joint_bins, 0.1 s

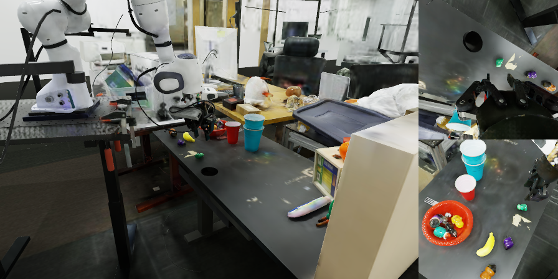R joints -38 46 16 -129 -17 180 -57, 511 -119 106, 18 14 -97, -72 70 -3, 53. Camera 351 -1141 548, 17 90 -40, 98 -18 1

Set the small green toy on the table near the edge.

127 129 129 128 128 127 127 152
